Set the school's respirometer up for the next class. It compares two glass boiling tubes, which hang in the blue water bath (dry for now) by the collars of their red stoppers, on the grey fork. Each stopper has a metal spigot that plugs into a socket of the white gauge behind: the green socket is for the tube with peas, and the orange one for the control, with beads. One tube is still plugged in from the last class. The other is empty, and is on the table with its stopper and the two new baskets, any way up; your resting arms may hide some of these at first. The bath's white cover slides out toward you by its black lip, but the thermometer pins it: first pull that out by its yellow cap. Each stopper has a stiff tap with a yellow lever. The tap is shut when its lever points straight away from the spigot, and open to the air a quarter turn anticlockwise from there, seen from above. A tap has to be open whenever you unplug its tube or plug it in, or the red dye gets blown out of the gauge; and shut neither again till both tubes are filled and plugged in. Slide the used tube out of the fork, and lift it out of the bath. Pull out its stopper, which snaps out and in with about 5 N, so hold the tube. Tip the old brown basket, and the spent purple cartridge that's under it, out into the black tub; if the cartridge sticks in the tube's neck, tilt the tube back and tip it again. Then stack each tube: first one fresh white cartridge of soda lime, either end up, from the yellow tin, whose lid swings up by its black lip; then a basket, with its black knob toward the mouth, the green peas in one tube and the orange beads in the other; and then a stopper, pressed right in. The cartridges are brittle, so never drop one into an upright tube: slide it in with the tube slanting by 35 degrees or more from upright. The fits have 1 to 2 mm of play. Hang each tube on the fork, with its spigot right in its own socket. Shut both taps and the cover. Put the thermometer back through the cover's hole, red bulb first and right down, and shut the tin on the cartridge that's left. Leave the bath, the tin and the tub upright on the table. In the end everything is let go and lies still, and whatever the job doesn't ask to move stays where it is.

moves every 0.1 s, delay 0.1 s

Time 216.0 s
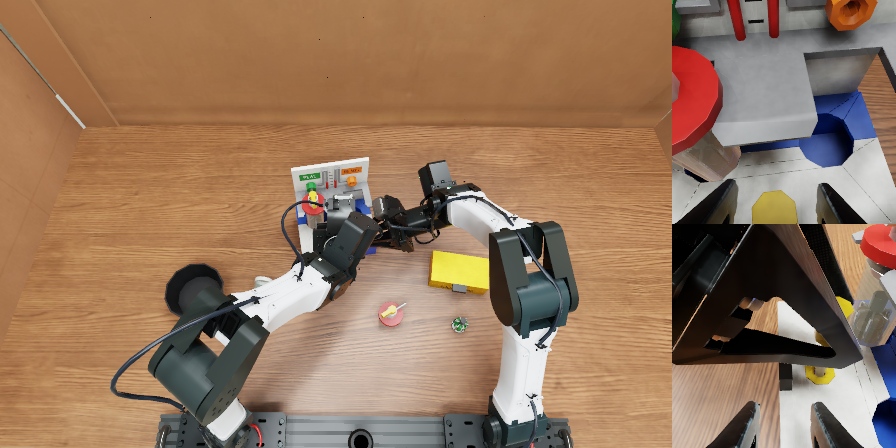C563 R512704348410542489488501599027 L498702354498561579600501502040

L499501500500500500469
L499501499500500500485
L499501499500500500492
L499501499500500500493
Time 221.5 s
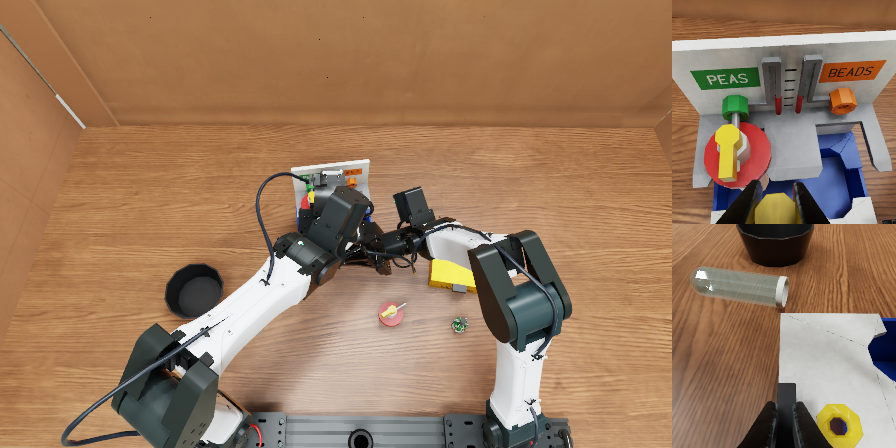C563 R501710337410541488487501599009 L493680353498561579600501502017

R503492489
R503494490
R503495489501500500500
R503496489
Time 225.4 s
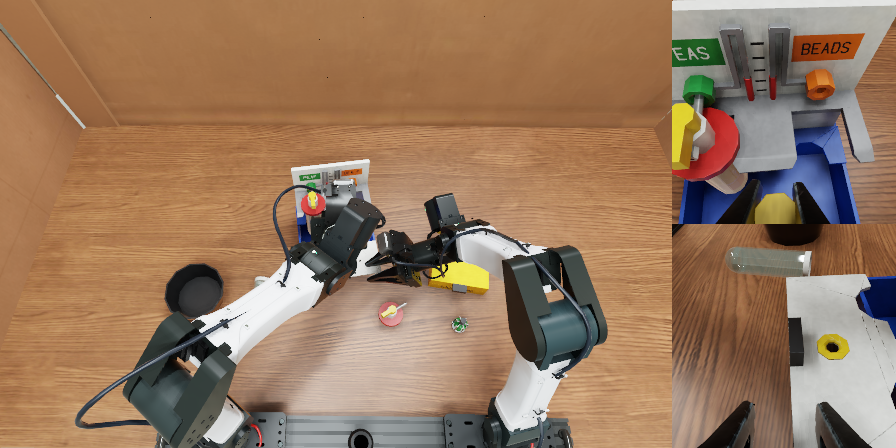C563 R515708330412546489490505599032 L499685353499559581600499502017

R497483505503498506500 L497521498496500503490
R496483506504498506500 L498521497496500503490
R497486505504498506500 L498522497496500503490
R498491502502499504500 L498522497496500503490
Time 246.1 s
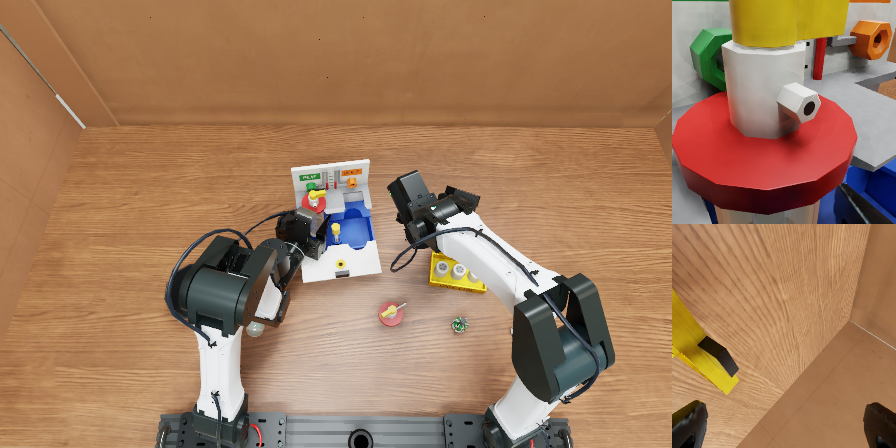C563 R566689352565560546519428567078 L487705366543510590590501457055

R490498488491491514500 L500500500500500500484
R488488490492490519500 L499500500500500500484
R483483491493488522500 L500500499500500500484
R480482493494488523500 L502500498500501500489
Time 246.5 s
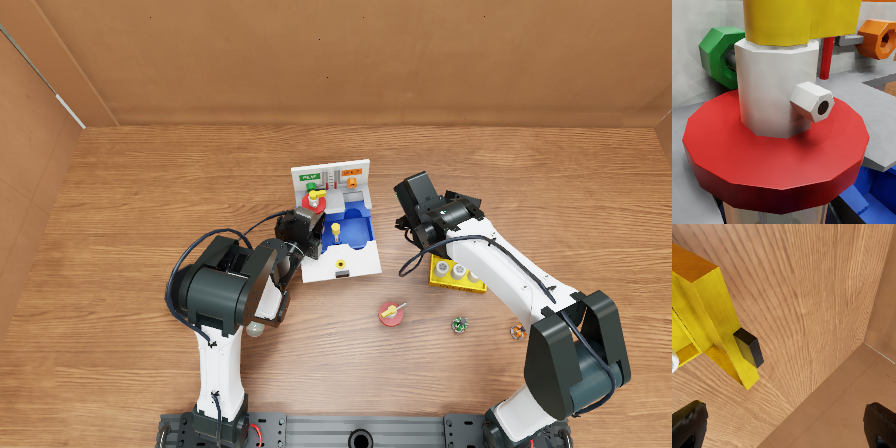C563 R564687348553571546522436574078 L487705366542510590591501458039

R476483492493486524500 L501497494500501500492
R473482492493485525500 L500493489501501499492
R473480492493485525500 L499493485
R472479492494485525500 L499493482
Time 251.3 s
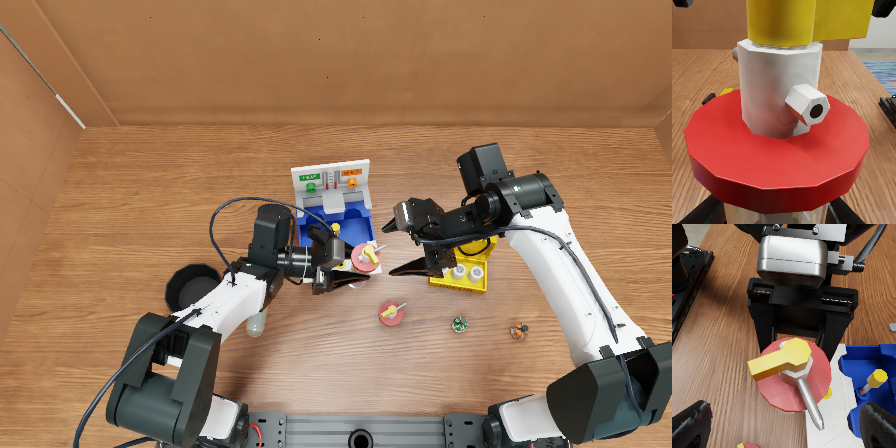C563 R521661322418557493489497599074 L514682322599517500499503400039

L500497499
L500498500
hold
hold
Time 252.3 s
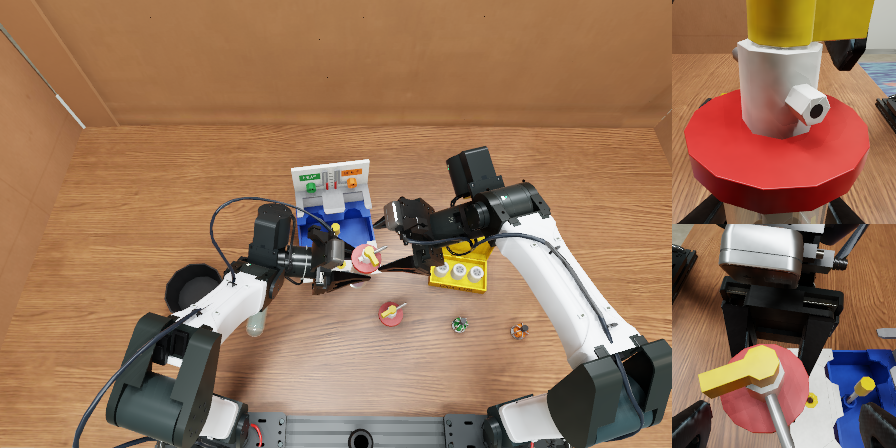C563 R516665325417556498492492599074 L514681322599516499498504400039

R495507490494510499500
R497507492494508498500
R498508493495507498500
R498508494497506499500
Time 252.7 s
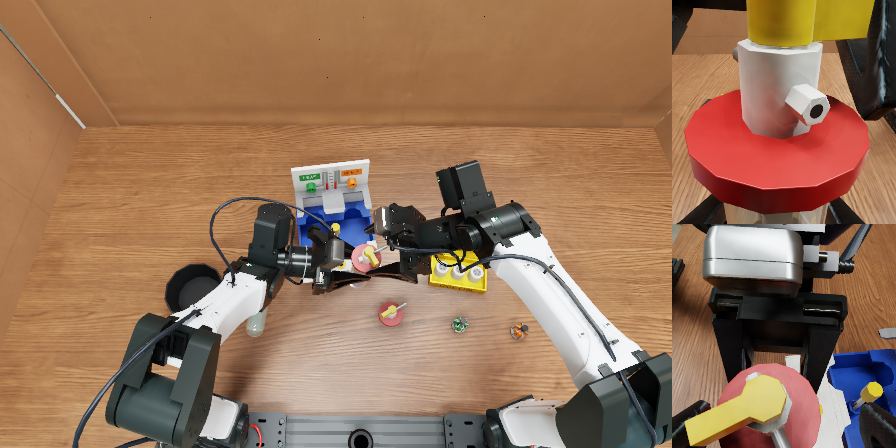C563 R512667324417555502499495600074 L514681322599516499498504400039

R498506493498505499500
R498505493498505499500
R499503493498504499500
R500503494498503499500
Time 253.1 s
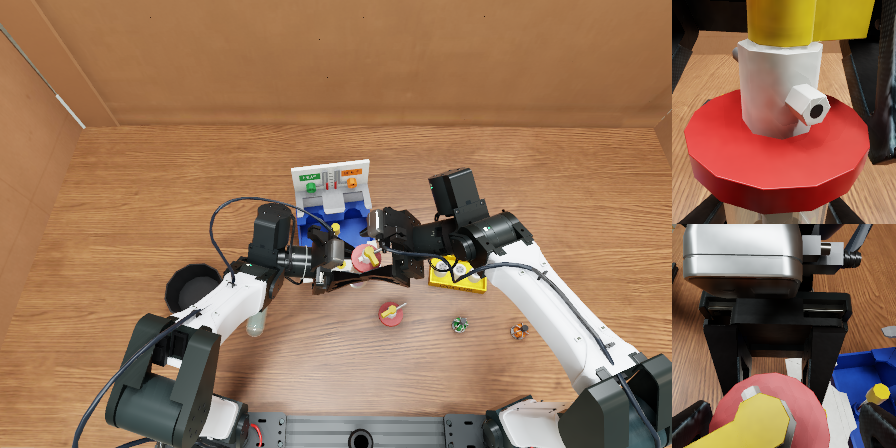C563 R510669323417555504503497600074 L514681322599516499498504400039

R502502495
R503501495
R504501495
R504501495
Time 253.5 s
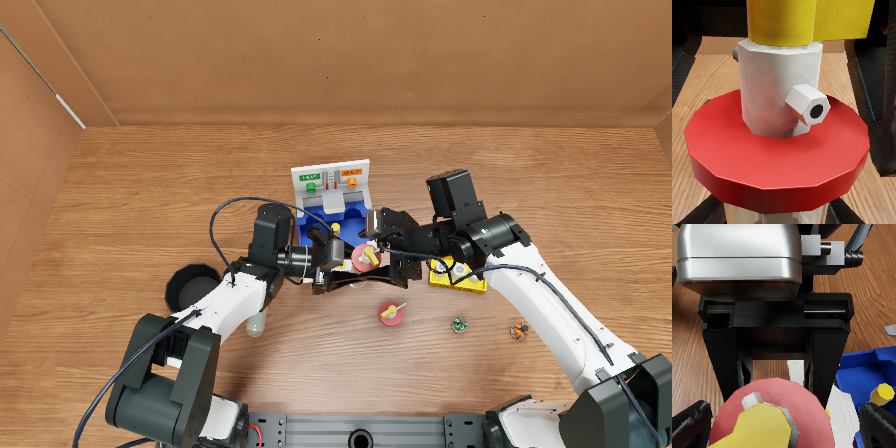C563 R510670323417555504504498600074 L514681322599516499498504400039

R503501495
R503501495
R503500496
R502499498
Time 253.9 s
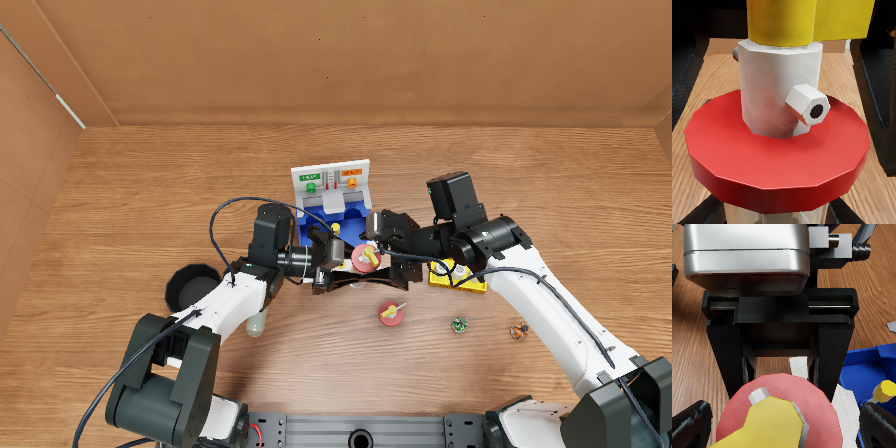C563 R510670322417556505505498600074 L514681322599516499498504400039

hold
hold
hold
hold
R500500499500500500466
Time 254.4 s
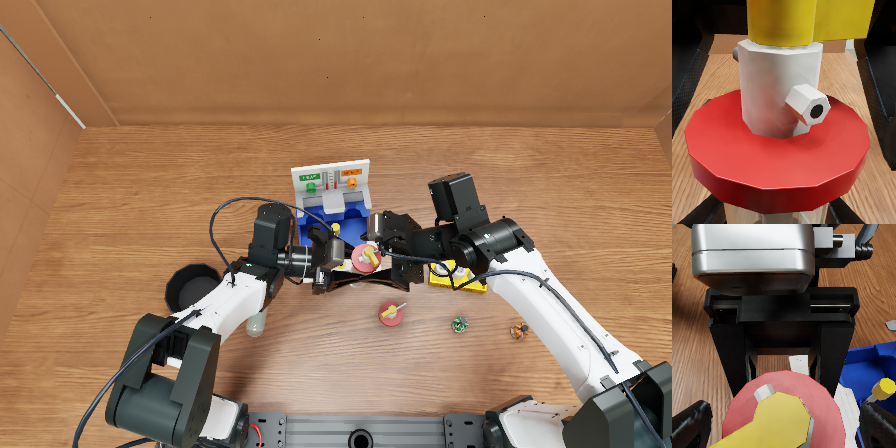C563 R510670322417556506505498600074 L514681322599516499498504400039

R500500499500500500466
R500500500500500500485
R500500500500500500489
R500500500500500500489
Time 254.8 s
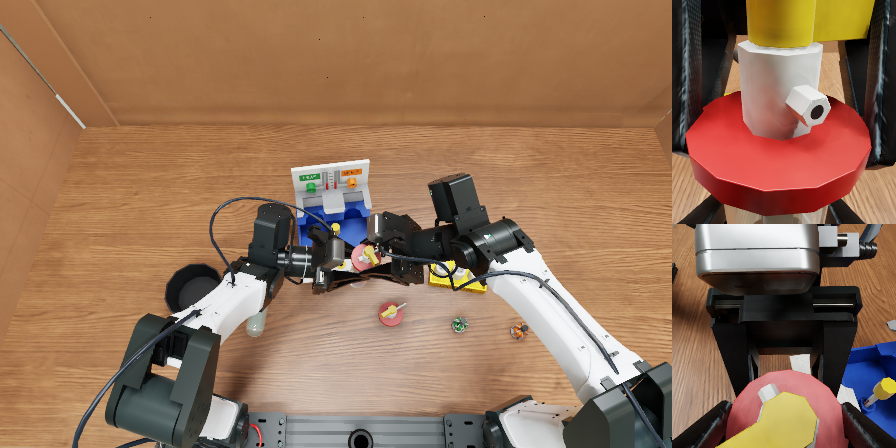C563 R510670322417556506505498600052 L514681322599517499498504400039

R500500500500500500489
R500492501502500501490
R500484502503500501490
R502478503503500501490
R503473504504500502490
R504468505505500503490
R505464505505499504490 L499504501
R507467505505499504490 L498506501
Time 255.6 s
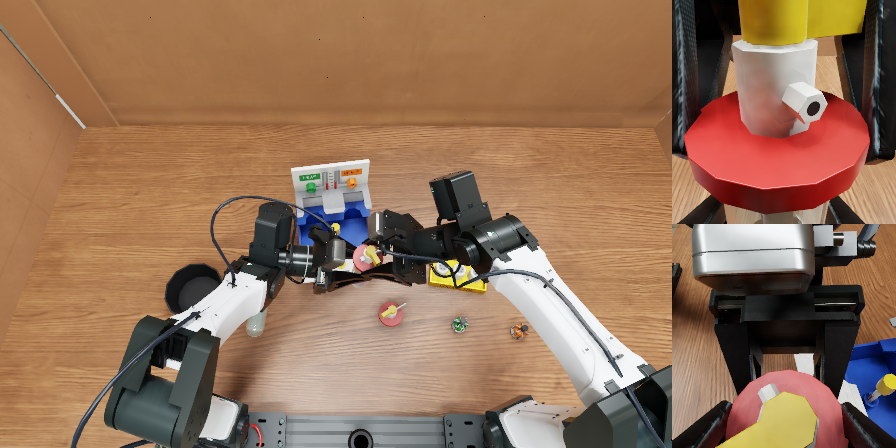C563 R511668321419558504506501600052 L515679321599515497496506400039

R509470506506499504490 L497509503497497502490
R510477506505500503490 L497509503497497502490
R508483504504500502490 L498508500497499501490
R504485503503499502490 L499507498497500500490
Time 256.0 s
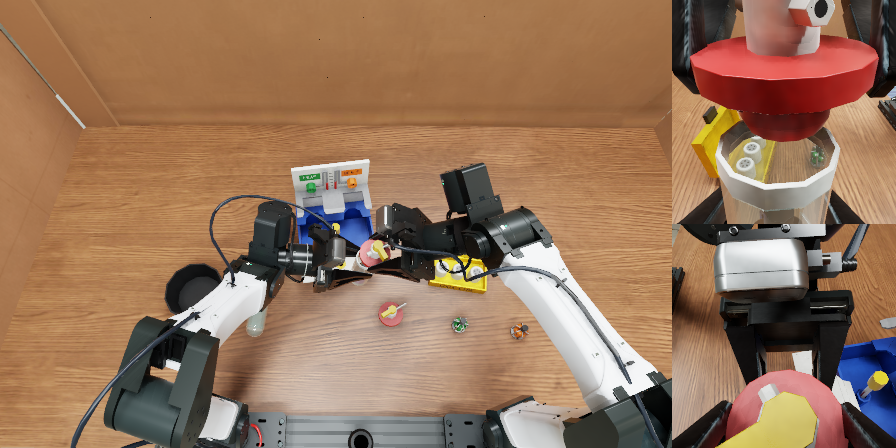C563 R514663321418558505506500600052 L514679322599516499498507400039

R502485502503499502490 L500506497
R501485503504499503490 L500504497
R501486503504499503490
R501486503504499503490
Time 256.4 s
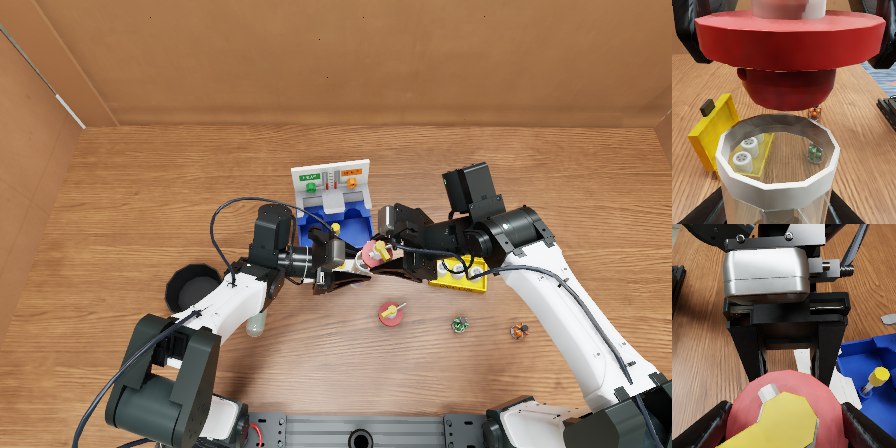C563 R515663321419558505506501600052 L514681322599516499498504400039

R501486503504499503490
R501486503503499503490
R501486503503499503490
R500487502503499503490
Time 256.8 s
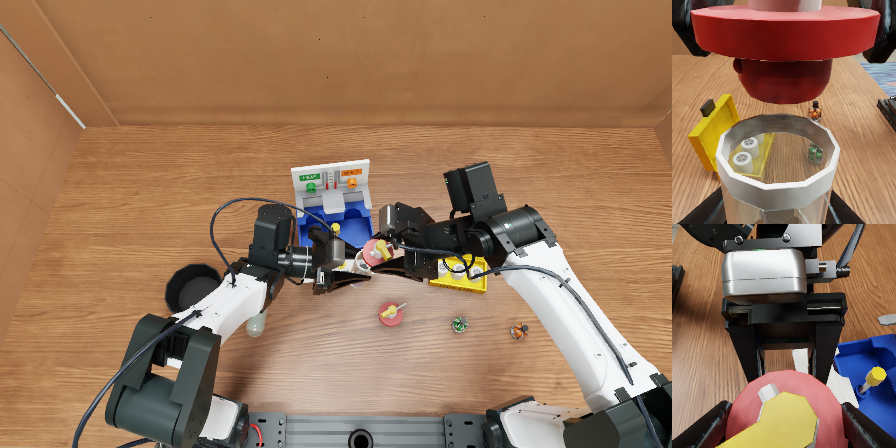C563 R515662321419558506507500600052 L514681322599516499498504400039

R499491500502499502490
R499496499
R499498500
hold
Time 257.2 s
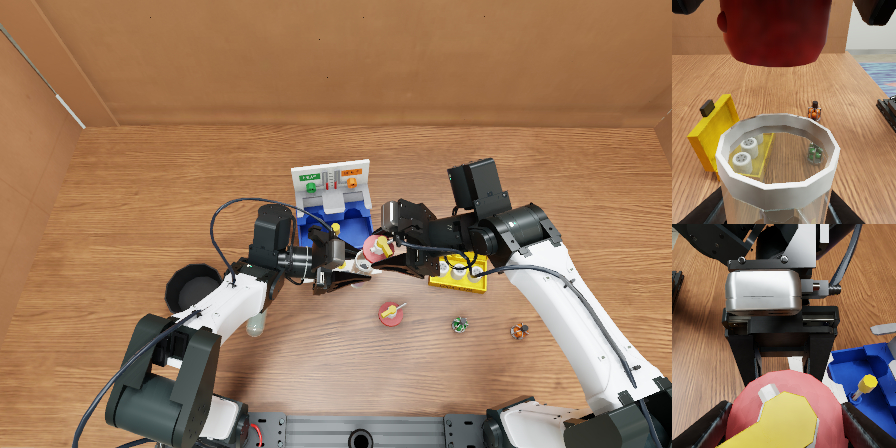C563 R515660321417556506506498600052 L514681322599516499498504400039

hold
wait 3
R503511510499500499490 L486500502500496504490
R505521521498500499490 L471501504501491508490
R505524523 L471494507507491507490
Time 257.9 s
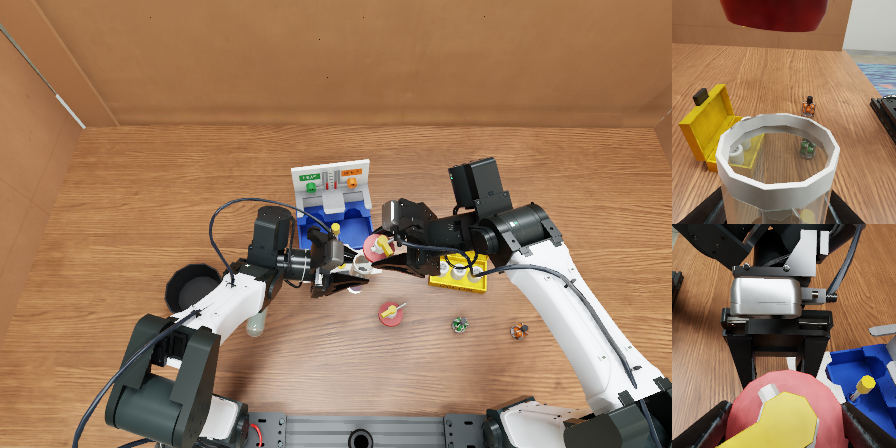C563 R515660322417556507506497600052 L512684320598519499500495400039

R506531526497499498490 L469487508514493508490
R508530529 L466492504511494511490
R510530532 L462493505513494513490
R511532532499499499490 L461490507517494514490
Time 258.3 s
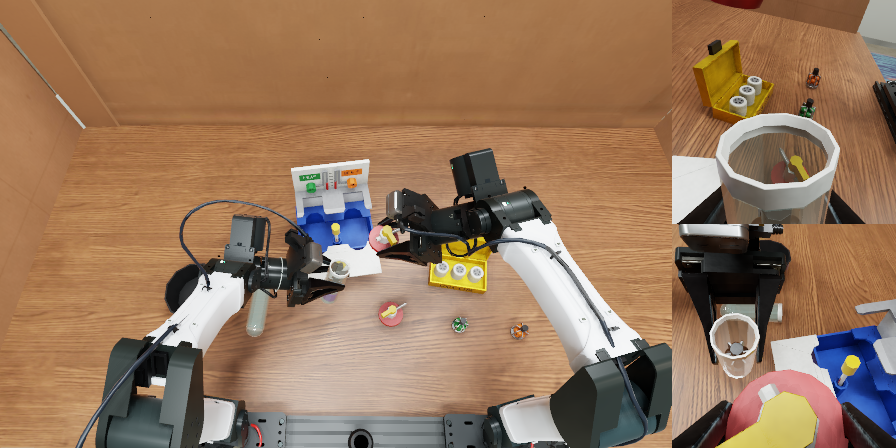C563 R519668331418557506507500600052 L500687319595530506510486402039

R511532532 L459490506517495515490
R511532532499498499490 L458492504515495515490
R511533533 L457493504513496516490
R511534532499498499490 L456494503512496517490
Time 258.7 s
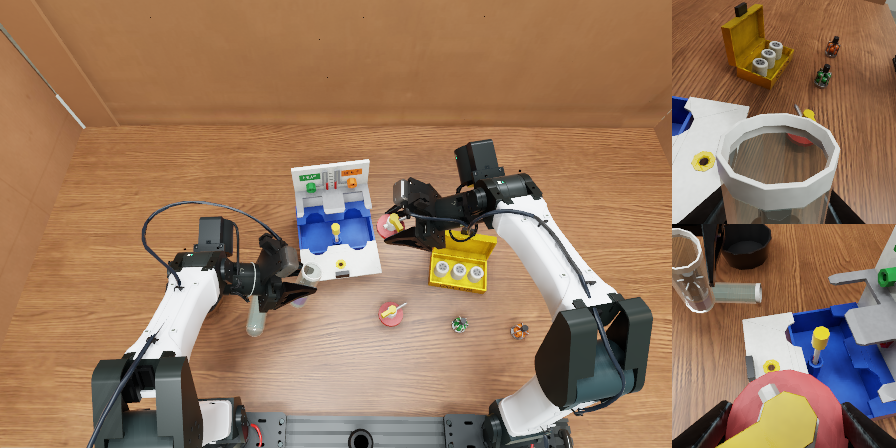C563 R523676341419558506507501600052 L486688317590542513520487403039

R511534530 L456494502511497517490
R511534530498499499490 L456497501509497518490
R512535530 L455500500506497518490
R512537529498499499490 L454502499504497517490
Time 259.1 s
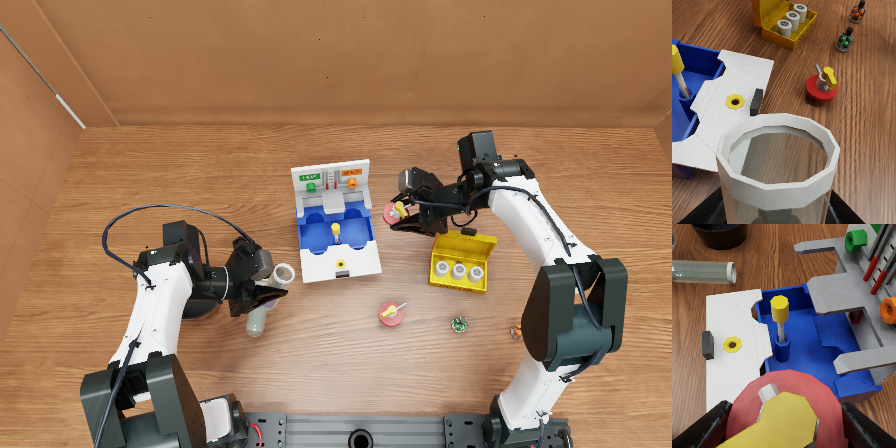C563 R527684352420559506507500600052 L472688317582553520529491405039

R512539528497499498490 L453502498503496517490
R512540527497499498490 L453503498502496517490
R512541527498499498490 L454503496500496518490
R513543526497499498490 L453504497500496518490
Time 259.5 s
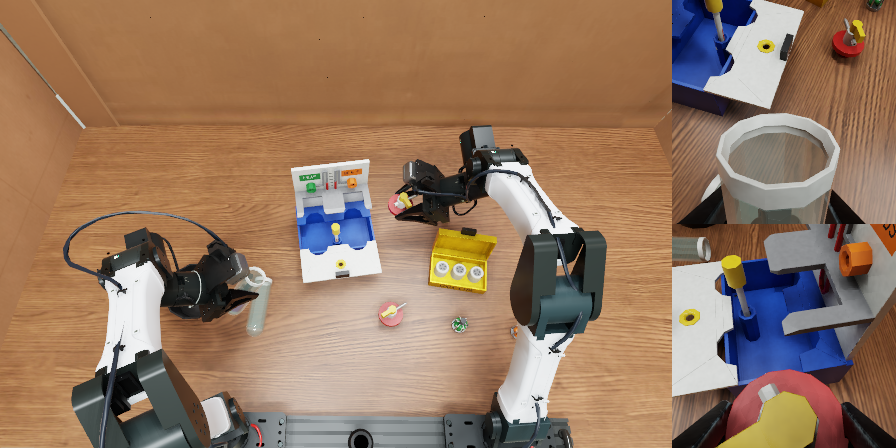C563 R532693362420560506507500600052 L457690316572564526538495408039

R512545525497500498490 L452505497499496518490
R512546525497500498490 L452506496498496518490
R511547522497500498490 L452508495497496517490
R510547521498499498490 L452509495497495517490
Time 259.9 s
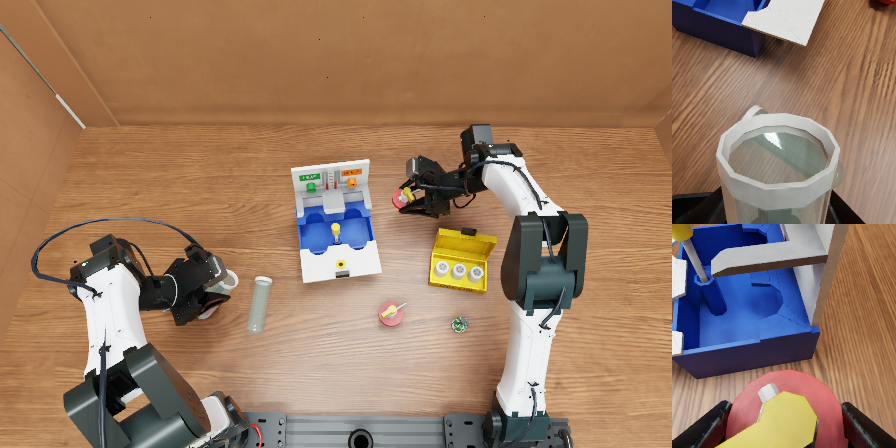C563 R535703371421560506507500600052 L443693315559575530546499411039

R510547517497499498490 L452509496496495517490
R508546510496499498490 L454513495495494517490
R506546503496500499490 L455517494494493516490
R505544499495500499490 L458520492493493514490
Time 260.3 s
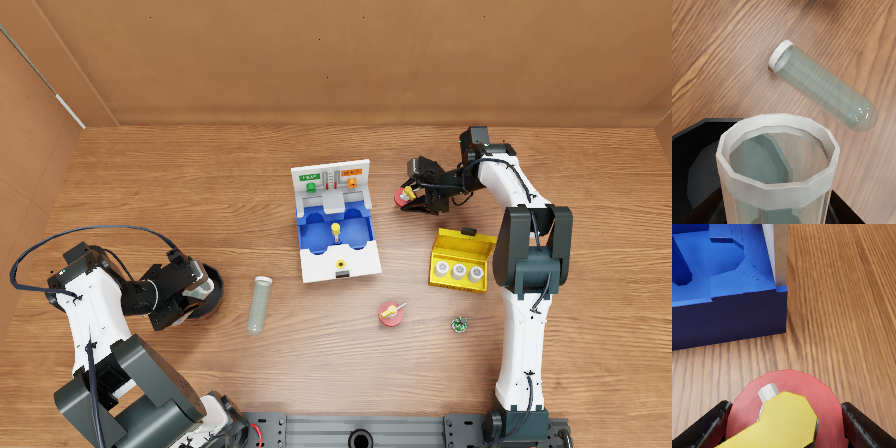C563 R538713377421561505507500600052 L429698314546583532553503415039

R504538497495500499490 L468517491493494511490
R504532497496500499490 L473515493493495510490
R503524500 L476513494494496509490
R502519500499500499490 L478512495495496508490
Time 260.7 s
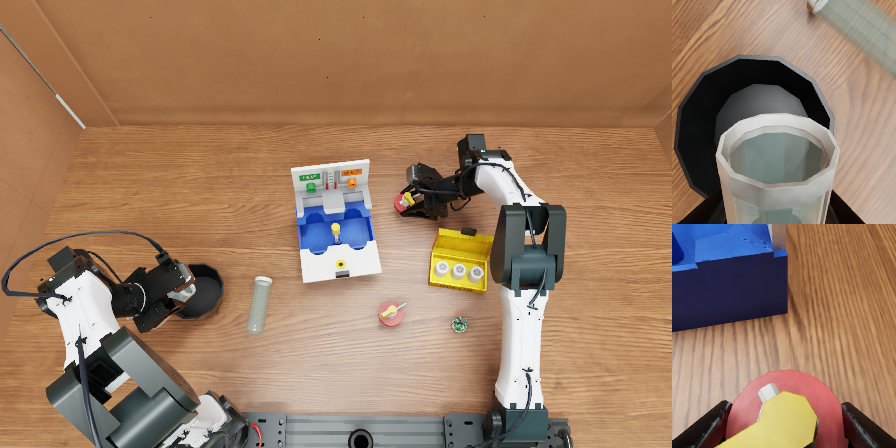C563 R538719378421561504507502600052 L418703314534588532558508419039

R502519500 L480511495495496507490
R502519500499500499490 L484509495495497506490
R502519499 L487508494495497505490
R502520499 L488506495496497504490
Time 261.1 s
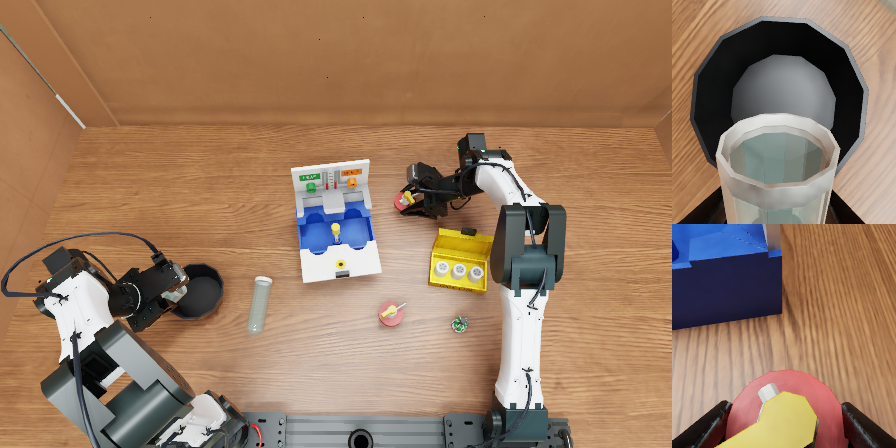C563 R538719379421561505506500600052 L413706315527591532559510420039

R502520498 L489505495496497504490
R502520498 L490506496497498503490
R502520498 L490506498498499503490
R502520499 L492506498498499503490
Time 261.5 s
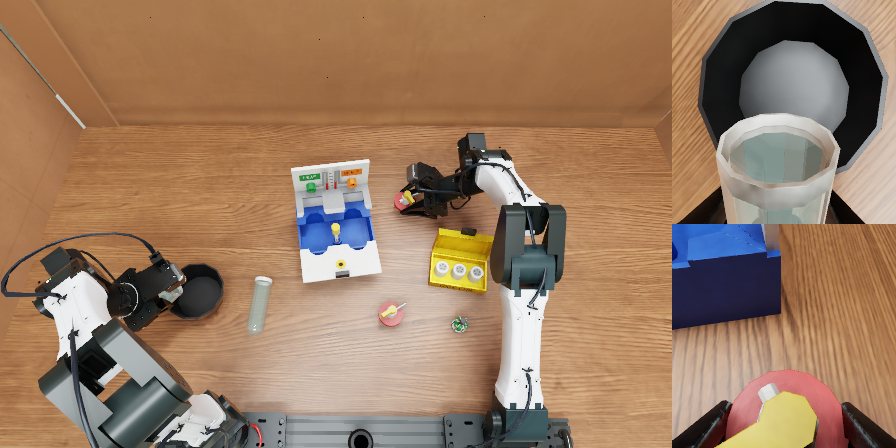C563 R538719379421561505506500600052 L410707315524592532561512421039

R502517498 L494504497497499502490
R502510499 L496503496497499502490
R502503500 L497502495497499502490
L497501495497500502490
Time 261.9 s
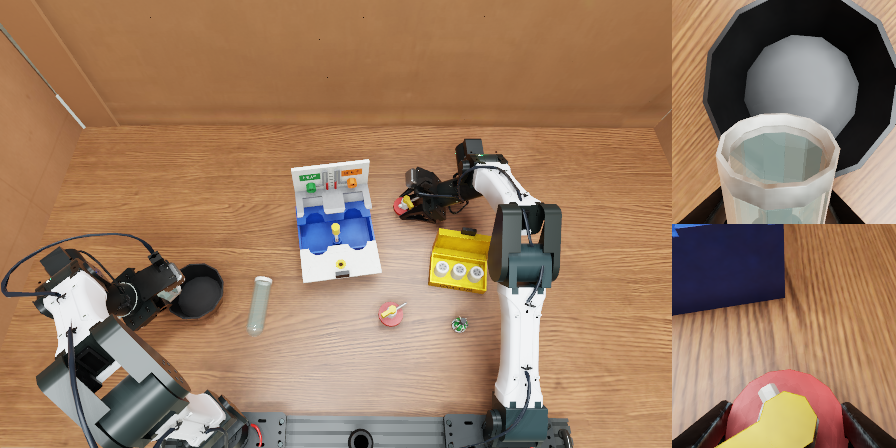C563 R539724378421561503506503600052 L409708316523592533561513422039

L497501495497500502490
L497501496497500502490
L498501496
L499500497
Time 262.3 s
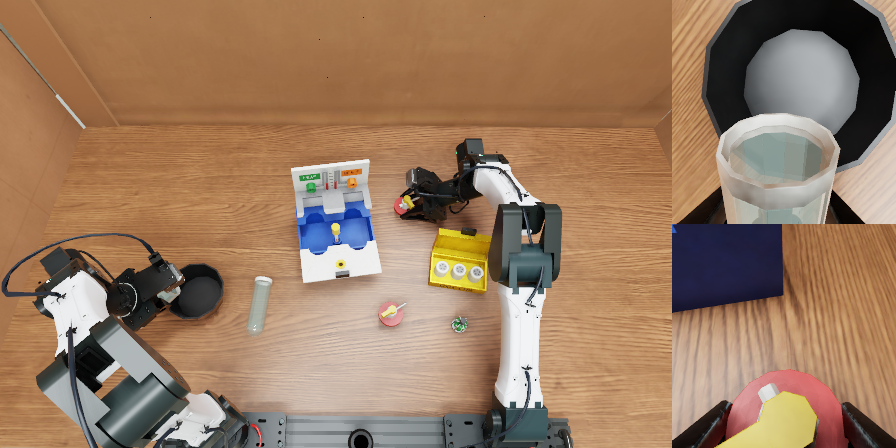C563 R539724378421561504506502600052 L409708315522592531561512421039

hold
hold
hold
hold
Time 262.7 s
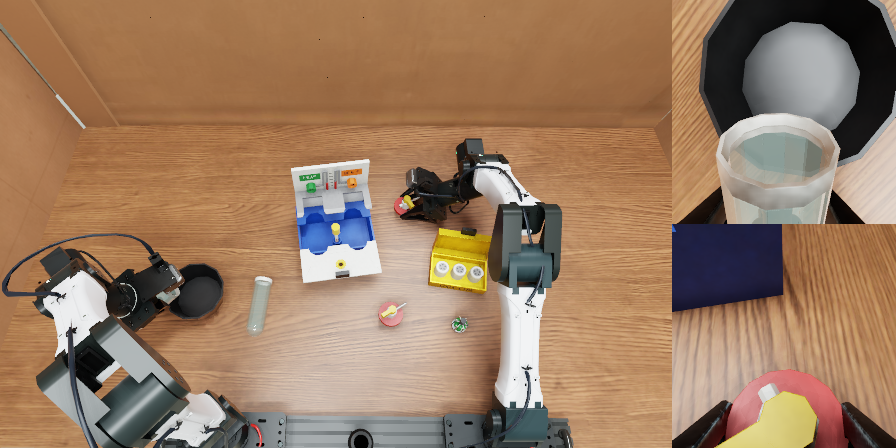C563 R539724378421562504507502600052 L408709315521593530561512421039

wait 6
R500499500501500500527 L499491506500502505490
R500499500501500500527 L498484511499505510490
R500500498500500500516 L496484511495506516490
L493484510491506520490
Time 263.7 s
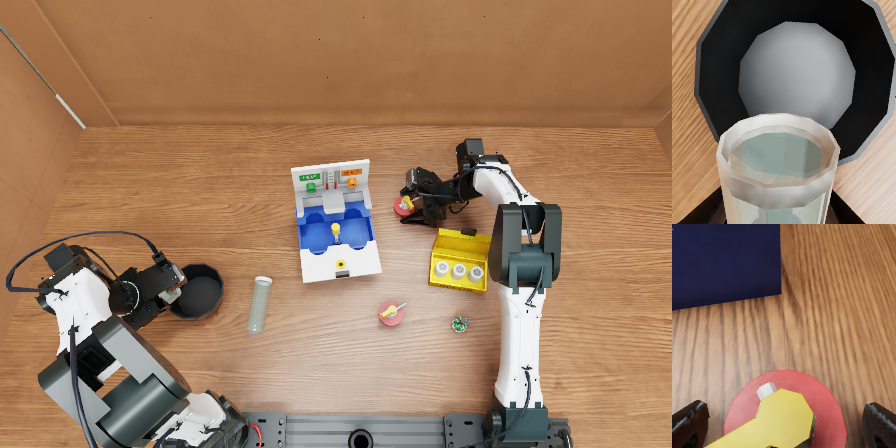C563 R539724378421561504506502600077 L409708316519594527557512419039

R501484503503500500500 L491492505487505522490
R502469508506500500500 L489498502484504522490
R507459507505500500500 L488497501483503524490
R511450507505500500500 L487495502484502524490
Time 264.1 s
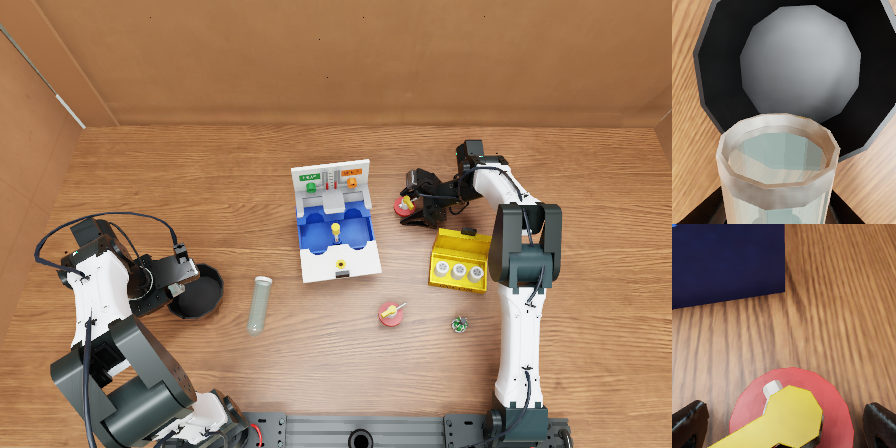C563 R539724377421562503506503600078 L410706318502599514547512412039

R509455510507500500500 L487496501489500519490
R509460508507500500500 L486496501489500520490
R508466502503500500500 L488495501488501522490
R507471502503499500500 L490496503490501518490
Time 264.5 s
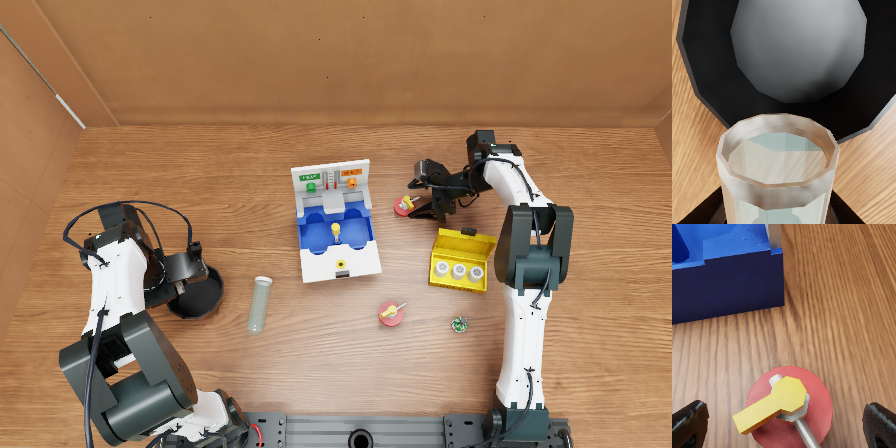C563 R543716377421562503507504600078 L409706318485599503541509409039

R505474506505499500500 L489494503490501520490
R503479507506499500500 L489493504489502523490
R500483505505500500500 L491492506488503527490
R500485504504500500500 L491492506488503529490
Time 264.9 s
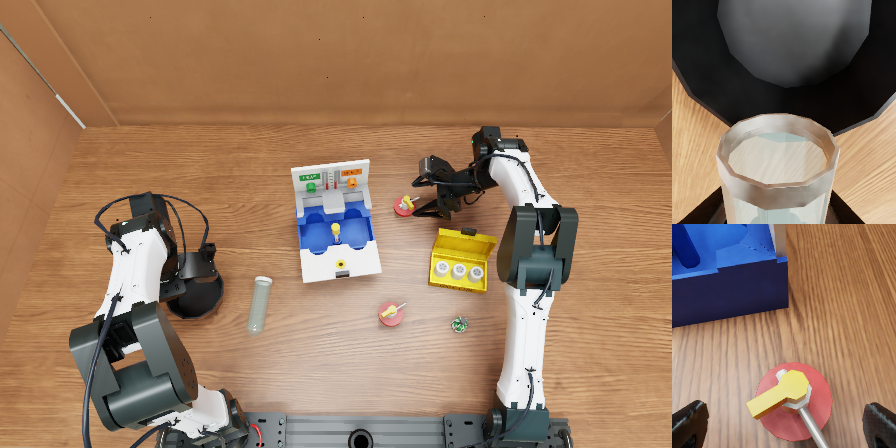C563 R544713377421562502507504600078 L410706319468595494535506406039

R500485503504500500500 L490491505489502530490
R500485503503500500500 L489489506490502531490
R500486504503500500500 L490488505491502532490
R500489503 L491488506491502532490
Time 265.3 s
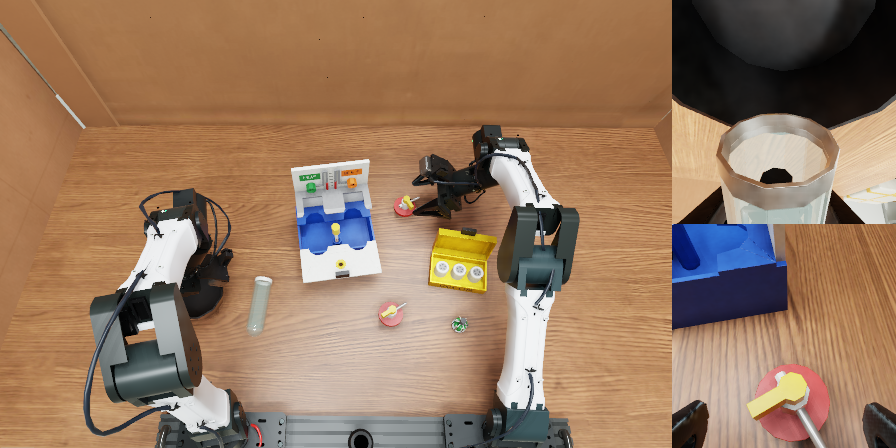C563 R544711377421562503507503600078 L411706320446583485528500404039

R500493502 L489488503493501528490
R500496501 L487487501495500525490
L487486502498499519490
L490487504500500514490
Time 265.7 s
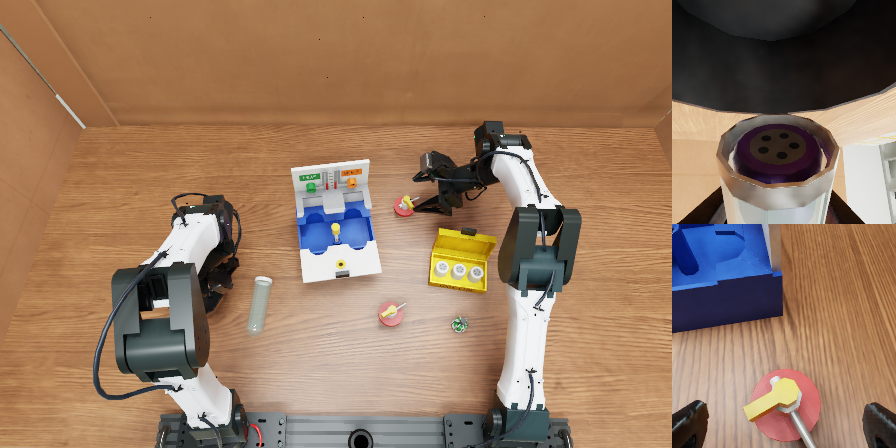C563 R544709378421562504507501600078 L410705318430568478527496404039

L493489507502501510490
L495491506502502508490
L495492506501502507490
L496492505501502506490
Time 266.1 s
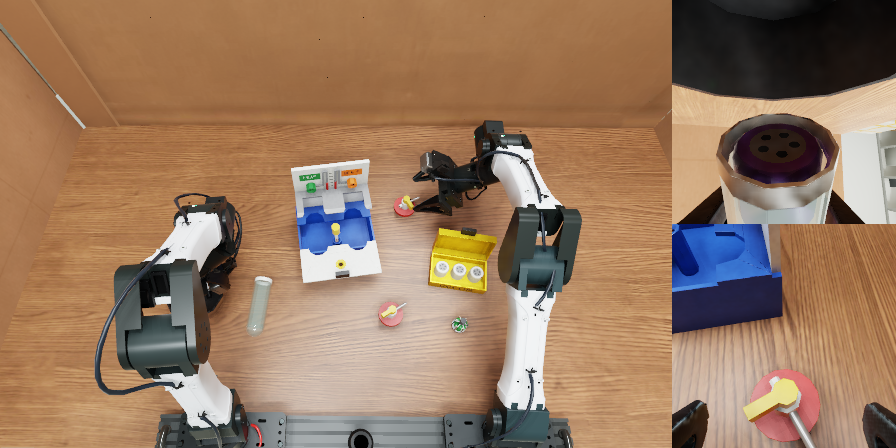C563 R544709378421562504507501600078 L409704318427564477528498404039

L496493505501502506490
L496493505501502506490
L497494505501501505490
L497496504501501503490
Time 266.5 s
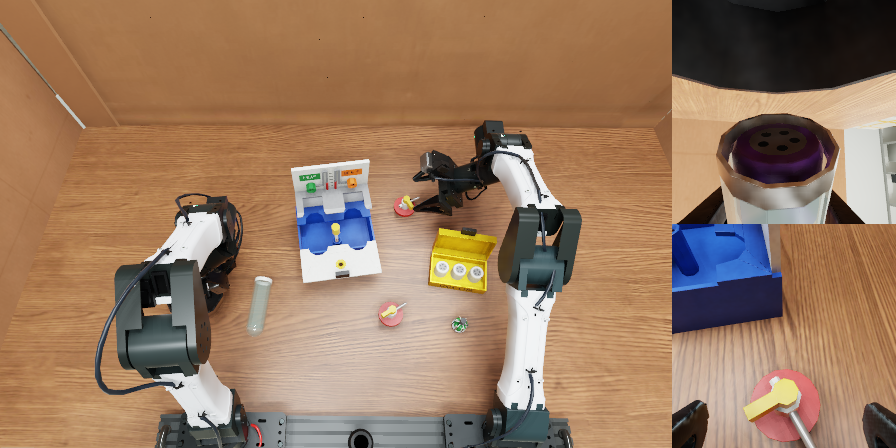C563 R544709378421562504507501600078 L408703319425562478527499404039

L498497503
hold
hold
hold
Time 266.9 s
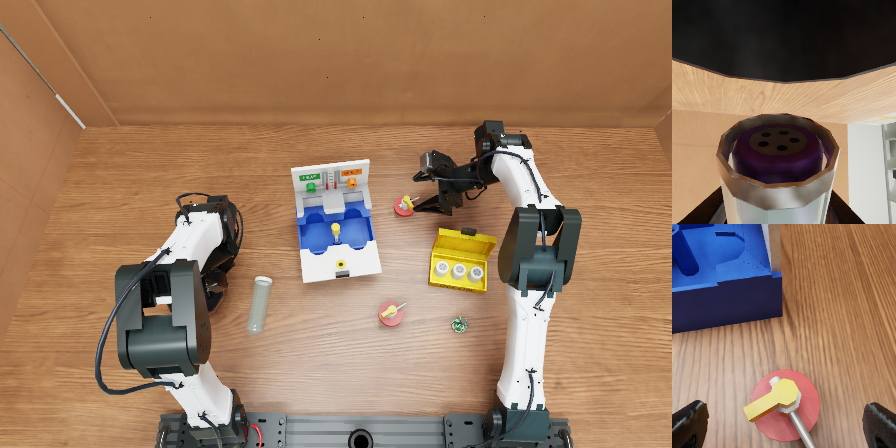C563 R544709378421562504507501600078 L408702319423560479526500403039

hold
L498507494500498494490
L497513488501496488490
L497514487504495481490
L499513485506495477490
